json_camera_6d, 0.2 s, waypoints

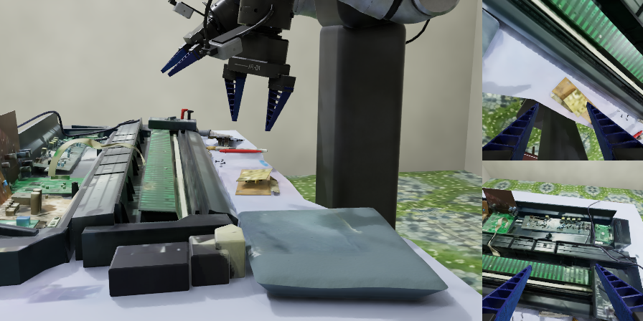R -175 -215 1344, -78 62 -9, -28 -22 93, 103. L 16 -69 970, -17 97 19, -69 -25 68, 80. Camera 259, 0 -98 -20
{"right": {"position": [-0.175, -0.215, 1.344], "rotation": [-0.562, -0.751, -0.347, -0.280, -0.222, 0.934], "gripper": 0.103}, "left": {"position": [0.016, -0.069, 0.970], "rotation": [-0.703, 0.013, -0.711, -0.690, -0.252, 0.678], "gripper": 0.080}}

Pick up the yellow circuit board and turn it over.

{"right": {"position": [-0.175, -0.215, 1.344], "rotation": [-0.562, -0.751, -0.347, -0.280, -0.222, 0.934], "gripper": 0.103}, "left": {"position": [0.019, -0.056, 1.008], "rotation": [-0.549, 0.142, -0.823, -0.835, -0.141, 0.533], "gripper": 0.078}}
